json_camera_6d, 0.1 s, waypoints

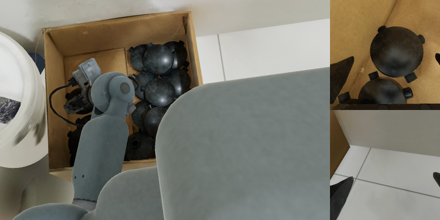R 365 -74 1057, -32 -60 74, 92 -39 9, 101. L -241 -37 1197, -42 1 91, 77 -52 36, 101. Camera 1245, 0 -24 -97
{"right": {"position": [0.365, -0.074, 1.057], "rotation": [-0.231, -0.704, -0.672, 0.917, -0.388, 0.090], "gripper": 0.101}, "left": {"position": [-0.241, -0.037, 1.197], "rotation": [-0.480, -0.851, -0.213, 0.770, -0.525, 0.363], "gripper": 0.101}}

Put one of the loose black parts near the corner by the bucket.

{"right": {"position": [0.365, -0.074, 1.057], "rotation": [-0.231, -0.704, -0.672, 0.917, -0.388, 0.090], "gripper": 0.101}, "left": {"position": [-0.240, -0.038, 1.199], "rotation": [-0.480, -0.851, -0.210, 0.774, -0.524, 0.356], "gripper": 0.101}}
